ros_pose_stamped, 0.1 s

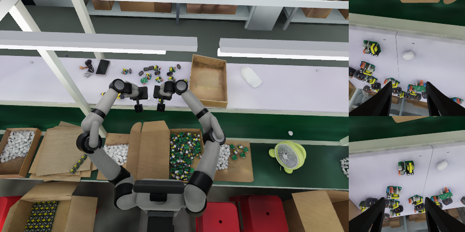R 550 28 554, 39 10 -91, 5 99 12, 48. L 553 142 543, 43 -16 -89, -2 98 -18, 41. Camera -132 -46 1450, 52 0 -85, 3 -100 2
right_pose: {position: {x: 0.5501, y: 0.0278, z: 0.5544}, orientation: {x: 0.035, y: 0.978, z: 0.057, w: 0.198}}
right_gripper: {position: 0.0481}
left_pose: {position: {x: 0.5533, y: 0.1424, z: 0.5425}, orientation: {x: -0.029, y: 0.971, z: -0.088, w: 0.218}}
left_gripper: {position: 0.0411}

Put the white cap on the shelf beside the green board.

right_pose: {position: {x: 0.5513, y: 0.0256, z: 0.5524}, orientation: {x: 0.039, y: 0.978, z: 0.058, w: 0.195}}
right_gripper: {position: 0.0482}
left_pose: {position: {x: 0.5532, y: 0.1413, z: 0.5452}, orientation: {x: -0.030, y: 0.971, z: -0.091, w: 0.220}}
left_gripper: {position: 0.0418}
